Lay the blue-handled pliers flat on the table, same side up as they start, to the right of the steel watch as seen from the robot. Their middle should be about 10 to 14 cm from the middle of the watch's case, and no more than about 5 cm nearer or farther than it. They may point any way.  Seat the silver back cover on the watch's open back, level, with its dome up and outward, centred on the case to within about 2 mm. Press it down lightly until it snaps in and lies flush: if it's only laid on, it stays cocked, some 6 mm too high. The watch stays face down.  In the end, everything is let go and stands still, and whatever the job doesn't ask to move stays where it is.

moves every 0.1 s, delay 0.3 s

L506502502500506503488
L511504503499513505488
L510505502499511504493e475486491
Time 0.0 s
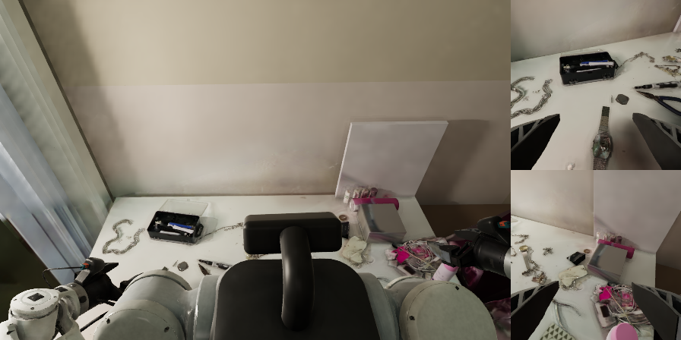C542 R610661363470558576593499537080e599651248 L413692363534557575592499460080e445676261

L509505503499511504487e473482489
L512509500498514505488
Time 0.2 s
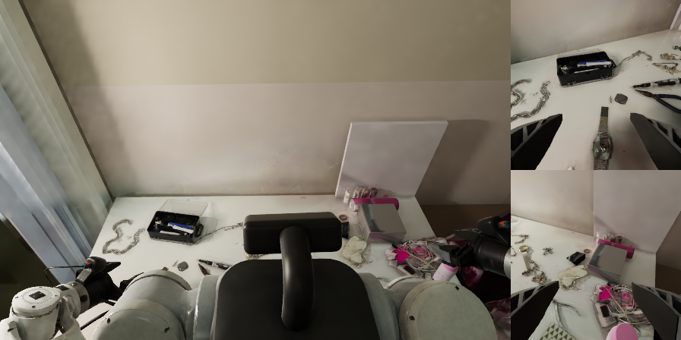C542 R610661363470558576593499537080e599651248 L415692364537558573589501454072e443675261

L510506501499511504494
L510505502499511504487e474482496
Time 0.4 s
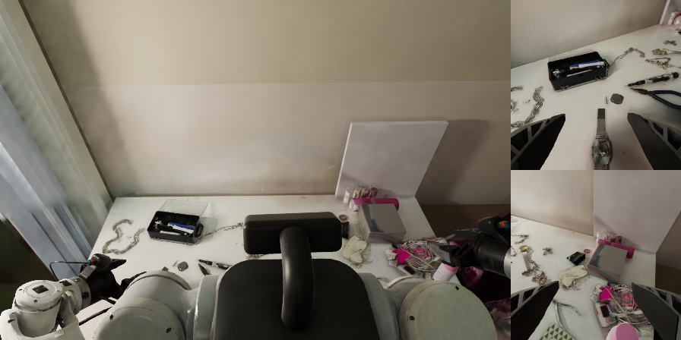C542 R610661363470558576593499537080e599651248 L416692365540559570585504448066e438673260

L512506503499514506488e466477497
L510508500497512505494
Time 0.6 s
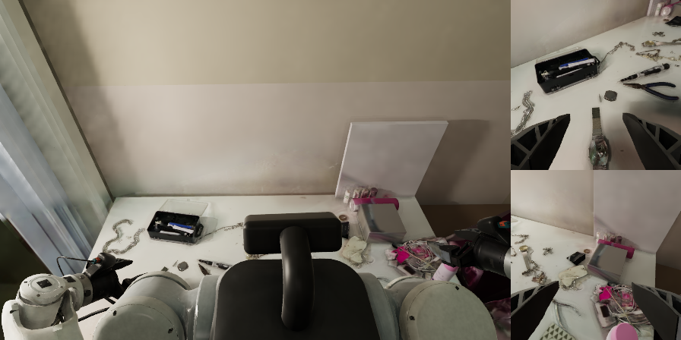C542 R610661363470558576593499537080e599651248 L419694365545561565579506440058e433670259

L511506501498512504487
L512506503499514505488e472480506
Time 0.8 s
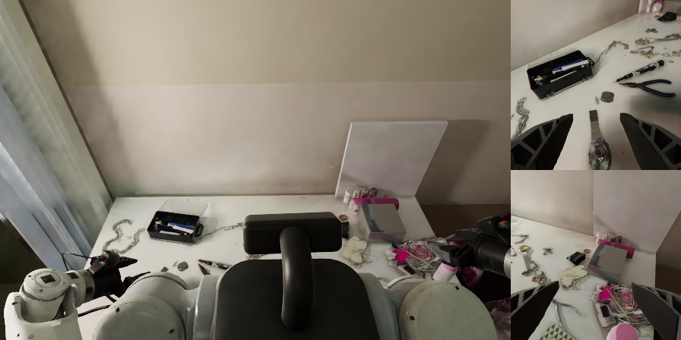C542 R610661363470558576593499537080e599651248 L421694366548563562574509433049e428667258

L509504503499511504493e473478503
L509507500498511505500
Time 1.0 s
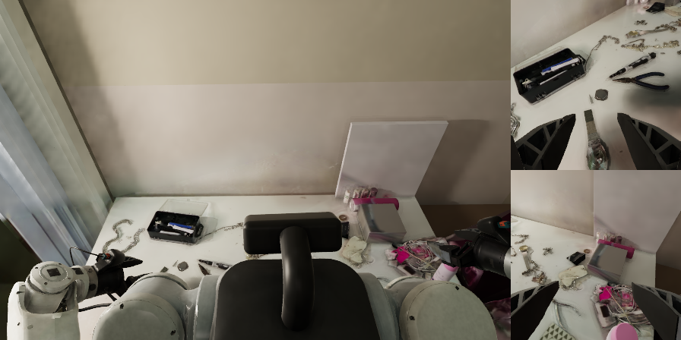C542 R610661363470558576593499537080e599651248 L423696366551565556567510427043e423664259

L512507502499514505500
L510505502499511504500e479482510
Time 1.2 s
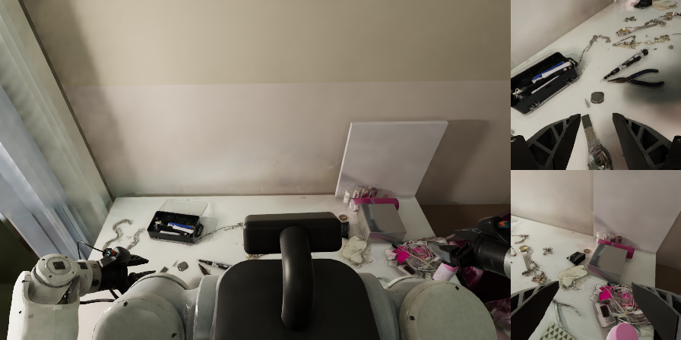C542 R610661363470558576593499537080e599651248 L425696367554567551560513421035e418660260

L509504503499511504500e477479511
L512508500498514506500
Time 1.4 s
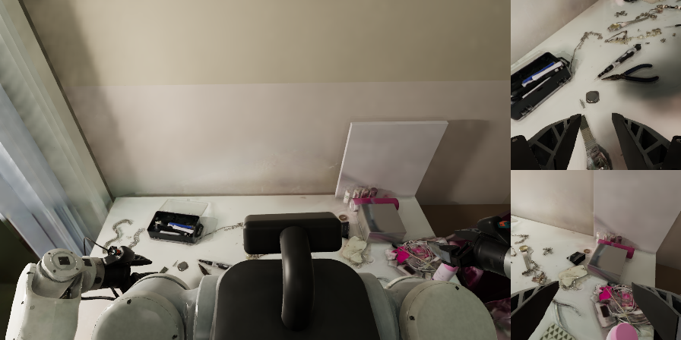C542 R610661363470558576593499537080e599651248 L427698368555570546552514416034e414657262

L510506501499511504500
L510504502499512504500
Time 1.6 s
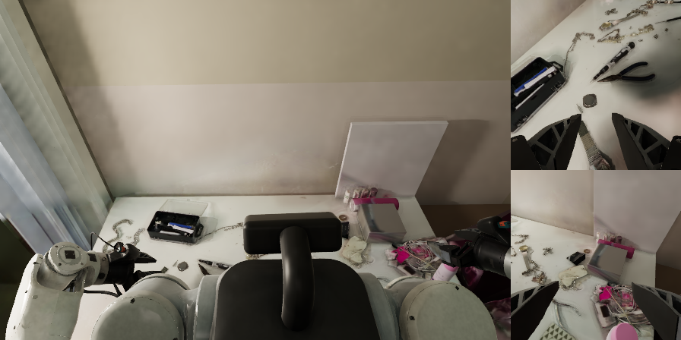C542 R610661363470558576593499537080e599651248 L429698369557571541545515412034e409654265

L511505503499514506500e479478522
L509504504500511505500e481478518
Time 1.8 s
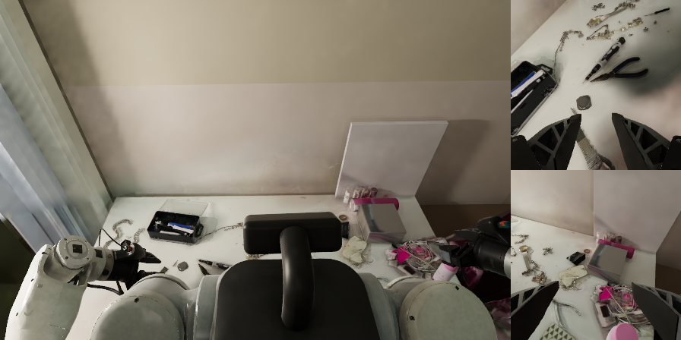C542 R610661363470558576593499537080e599651248 L432700369558574535536516408034e405651268

L509506501499511504500
L511507501498514505500
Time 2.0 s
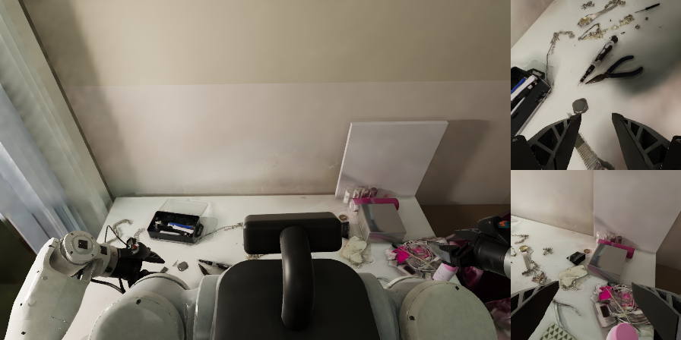C542 R610661363470558576593499537080e599651248 L434700370558576530527517405034e402649271

L509504503499511504500
L509504503500511504500
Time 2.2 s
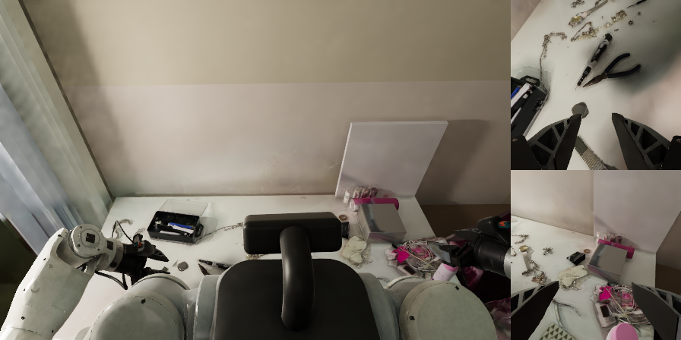C542 R610661363470558576593499537080e599651248 L436701370558578525518517403034e398644275

L511505503499514506500
L509503503499511505500e488473528
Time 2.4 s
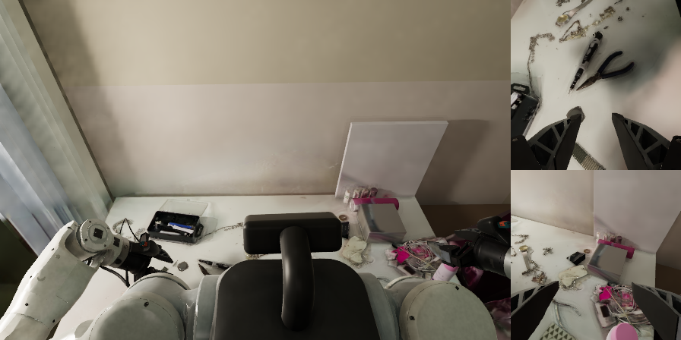C542 R610661363470558576593499537080e599651248 L438702370557580518508516402034e396641280

L508504503499511505500
L510507502499514505500
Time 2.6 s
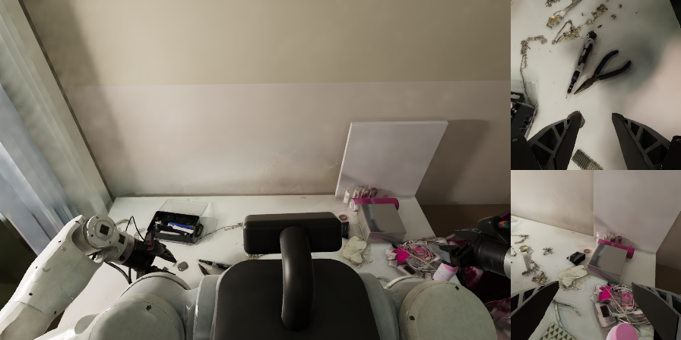C542 R610661363470558576593499537080e599651248 L440703371556582513499516401034e393638285

L507505501499512505500
L505506500498511506500
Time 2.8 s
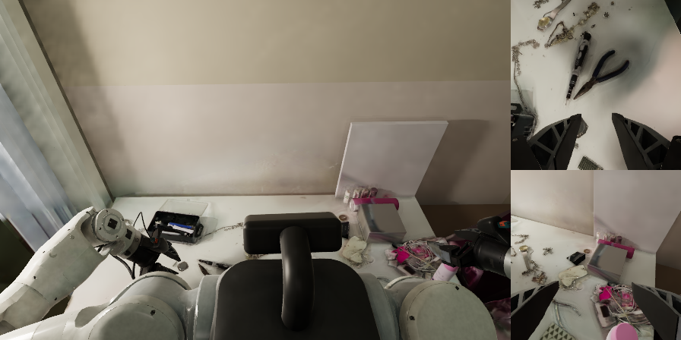C542 R610661363470558576593499537080e599651248 L442704372554584509491516402034e391631291

L509507501498514507500
L506508498498512506500
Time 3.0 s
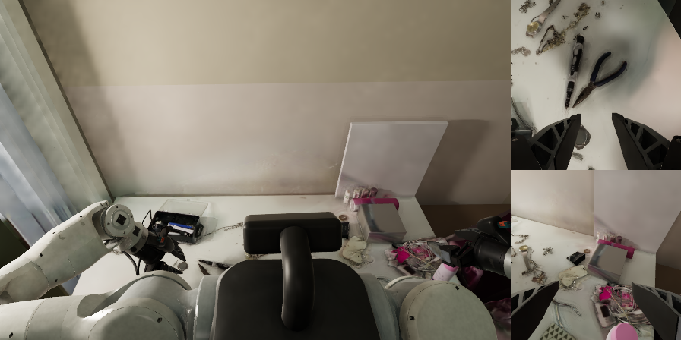C542 R610661363470558576593499537080e599651248 L445705373552585504481516403034e389620300

L508506500499511504500
L509506502499512505500
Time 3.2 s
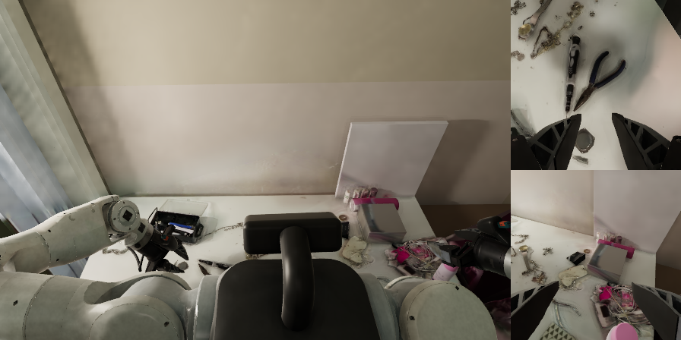C542 R610661363470558576593499537080e599651248 L446705374549587499472514405034e391608310

L509505503499512505500
L509505502499511504500
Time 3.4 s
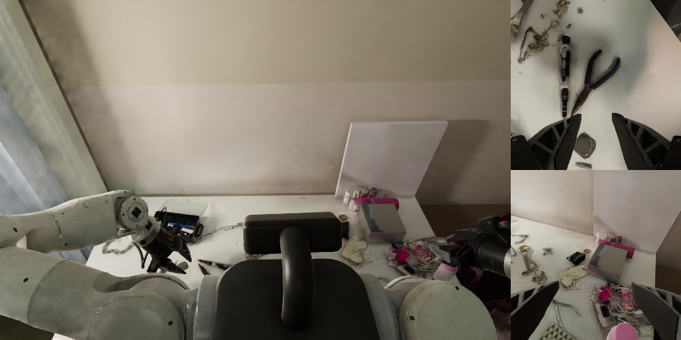C542 R610661363470558576593499537080e599651248 L448707374545589494464512408034e394603318

L508504502499510504500
L508503502500509504500
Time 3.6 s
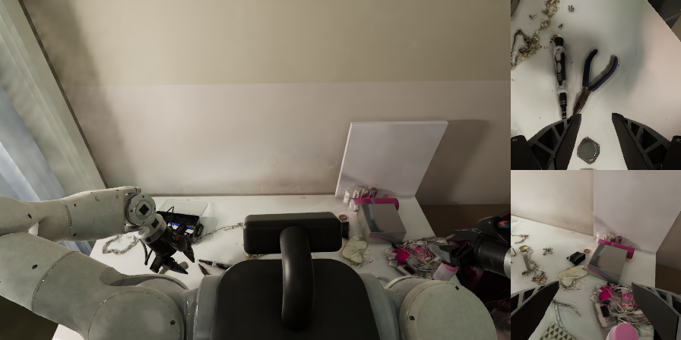C542 R610661363470558576593499537080e599651248 L450708374541591490455510411034e396600324

L507503502500508503500
L506503502499508503500
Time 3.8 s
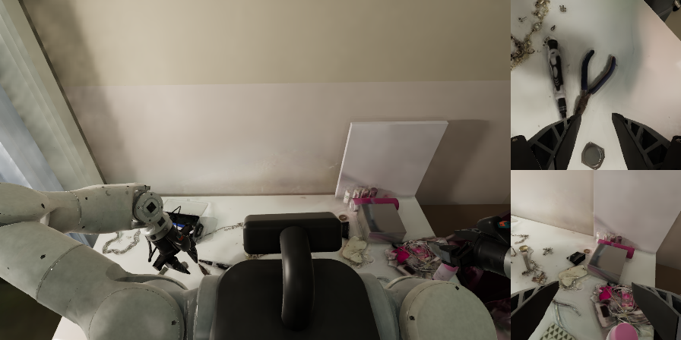C542 R610661363470558576593499537080e599651248 L451709375538592486448508415034e399598329

L505503502499507503500
L505503502500506502500
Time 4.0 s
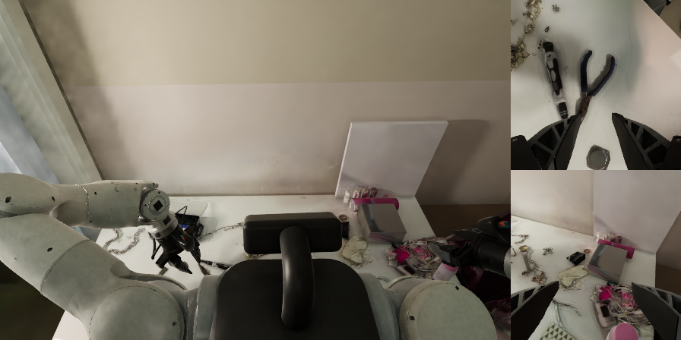C542 R610661363470558576593499537080e599651248 L453709375534593484443506418034e401597333

L505502501500506502500
L505502502500505502500
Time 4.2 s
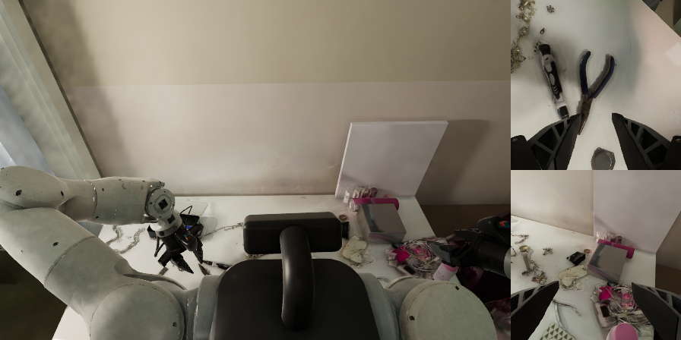C542 R610661363470558576593499537080e599651248 L454710376531593481439505421034e404597336

L504502502500505502500
L503501501500504501500
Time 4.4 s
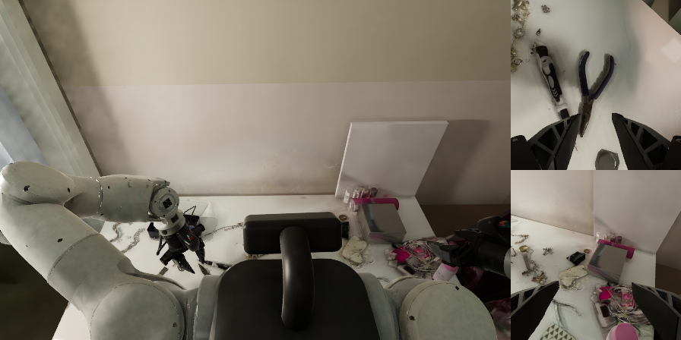C542 R610661363470558576593499537080e599651248 L455710376529594480435504424034e405596338

L503501501500504501500
L503501501499504502500
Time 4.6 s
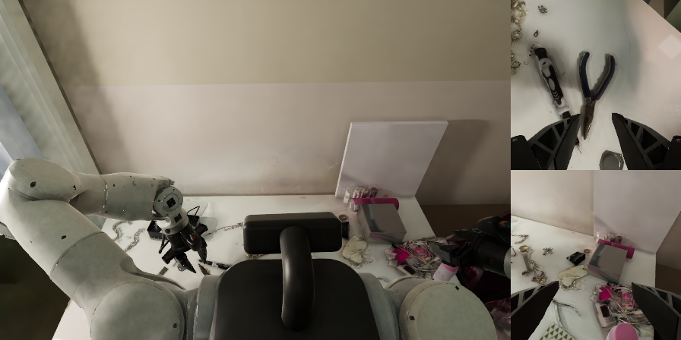C542 R610661363470558576593499537080e599651248 L456711376527594479432503426034e407596340

L504501501499504502500
L504501501500504501500
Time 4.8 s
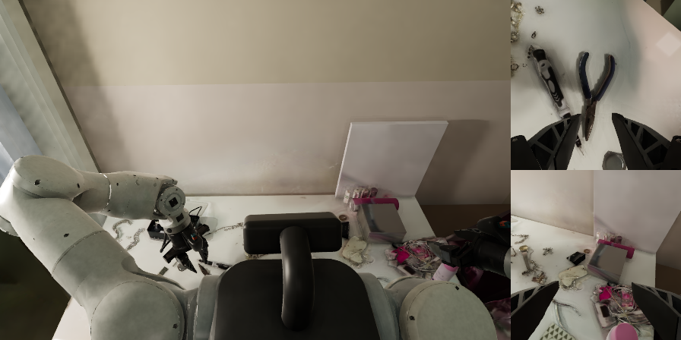C542 R610661363470558576593499537080e599651248 L456711377525594478430502428034e408596341

L503502501500504501500
L503502501500504501500
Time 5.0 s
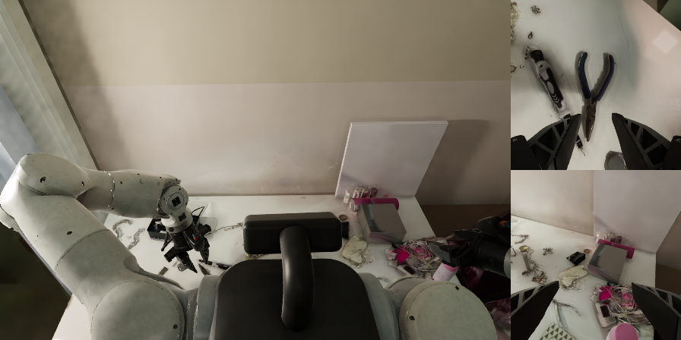C542 R610661363470558576593499537080e599651248 L457711377523594477428501430034e409596343

L503501501500504501500
L503501501500504502500
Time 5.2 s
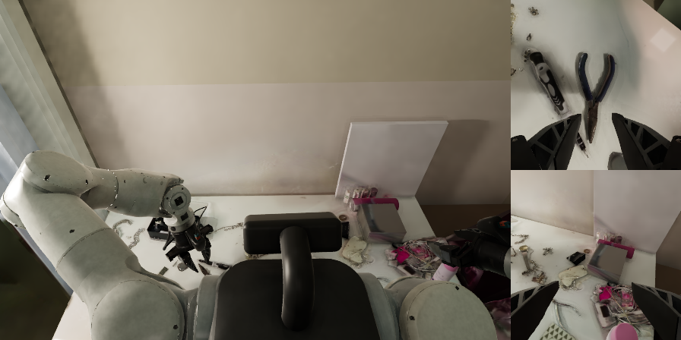C542 R610661363470558576593499537080e599651248 L457711377522595476426500432034e410596344

L504501501500504502500
L503501501500503501500
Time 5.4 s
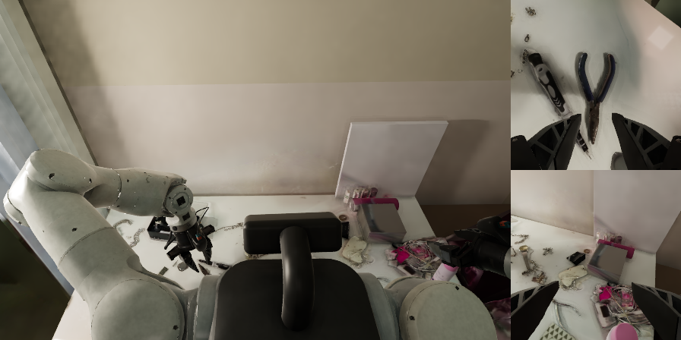C542 R610661363470558576593499537080e599651248 L458712377520595476425499434034e412596345

hold
hold
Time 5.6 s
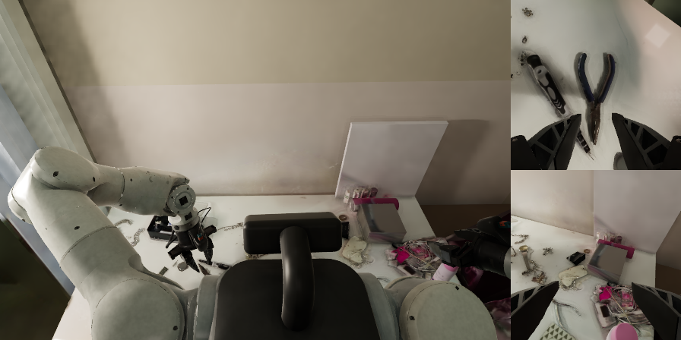C542 R610661363470558576593499537080e599651248 L459712377519595475423498437034e413596346

hold
hold
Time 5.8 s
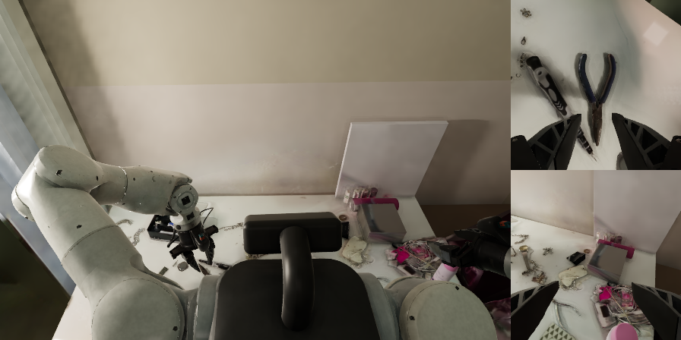C542 R610661363470558576593499537080e599651248 L459712377518595475422498438034e413595347

L501504500
L501506499
L501507498
L500507499
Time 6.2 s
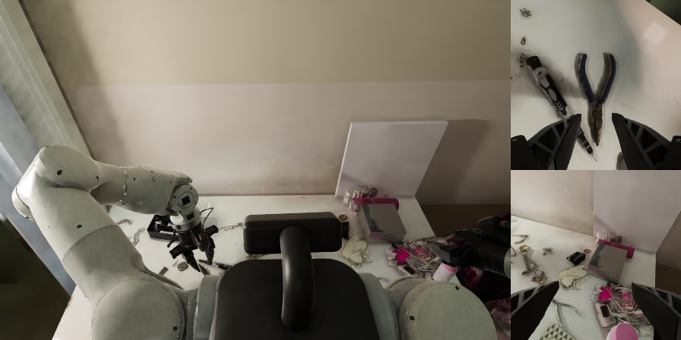C542 R610661363470558576593499537080e599651248 L459712378517595475422498438034e414596347

L500506499
L500505499
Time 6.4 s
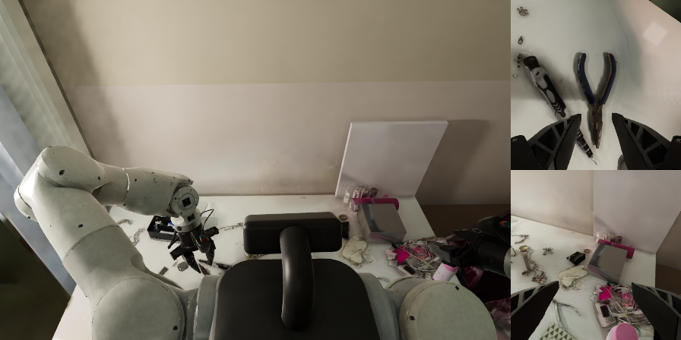C542 R610661363470558576593499537080e599651248 L459714377517595474421498438034e414596348

L501505499
L501505500
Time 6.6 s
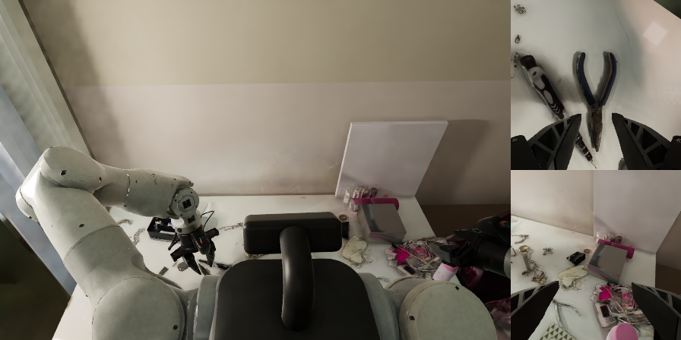C542 R610661363470558576593499537080e599651248 L459715377517595474421498438034e414597348

L500504500
L500503500
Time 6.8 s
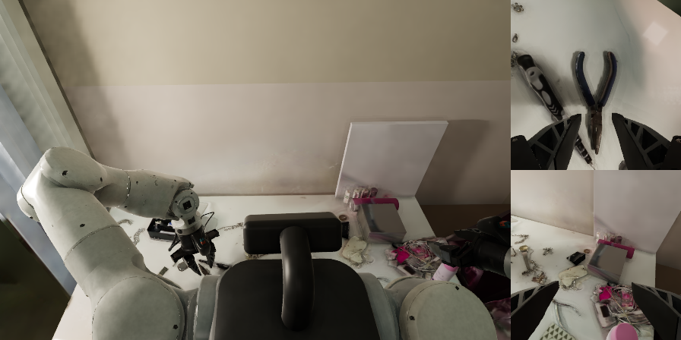C542 R610661363470558576593499537080e599651248 L459716377517595474421498438034e414598348

L500503500
L500503500
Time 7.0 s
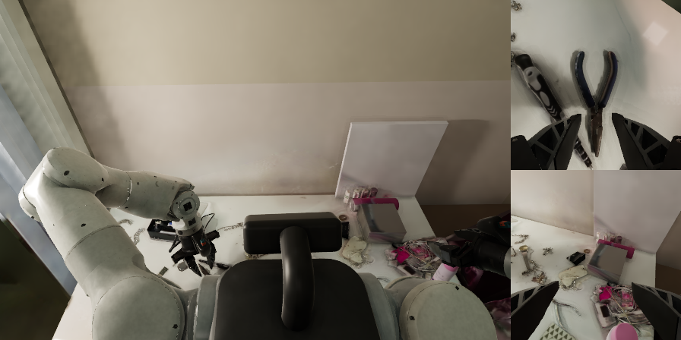C542 R610661363470558576593499537080e599651248 L459717376517595474421498438034e414598349

L500504500
L500504500
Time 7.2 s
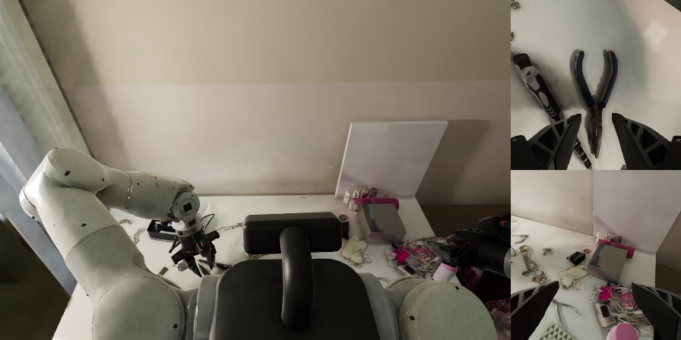C542 R610661363470558576593499537080e599651248 L459717376517595474421498438034e414598349

L500504500
L500504501
